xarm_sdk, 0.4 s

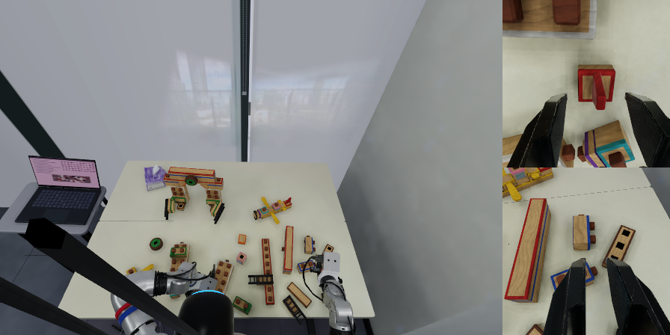R 271 -349 150, 83 -12 -55, -15 -99 -1, 16. L 225 108 37, -1 0 -100, -96 27 1, 47. Camera -62 -68 1000, 68 -4 -73, -3 -100 2
right.set_servo_cartesian([270.7, -349.0, 149.8, -179.3, -56.7, -9.4])
right.set_gripper_position(164)
left.set_servo_cartesian([224.6, 108.0, 37.4, 179.5, 0.1, -105.8])
left.set_gripper_position(489)

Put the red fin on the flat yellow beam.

right.set_servo_cartesian([270.5, -348.9, 149.6, -179.3, -56.6, -9.4])
right.set_gripper_position(160)
left.set_servo_cartesian([224.8, 108.5, 22.0, 179.6, 0.4, -106.4])
left.set_gripper_position(495)
